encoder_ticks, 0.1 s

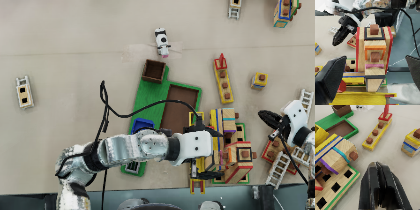R joints -18 -66 10 26 51 13 58, 319 -270 73, 64 62 -46, 62 -76 -16, 2. L joints -70 25 -36 -22 -68 63 -12, 199 -130 190, -5 -92 -39, -100 4 3, 79. Camera 78 5 928, 31 -1 -95, -2 -100 0
1840,1298,2166,2346,2634,2191,2709,2,1252,2329,1639,1802,1276,2765,1911,79

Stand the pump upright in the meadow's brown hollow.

1843,1291,2154,2337,2645,2197,2694,3,1266,2303,1623,1810,1298,2742,1925,80
